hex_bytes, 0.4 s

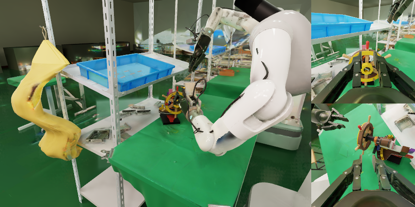R 218 206 1116, -41 75 -52, -53 27 81, 24. L 129 292 913, -12 -7 99, 99 -3 12, 27. Camera 551, 0 35 94, 100 0 0

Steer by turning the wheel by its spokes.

done
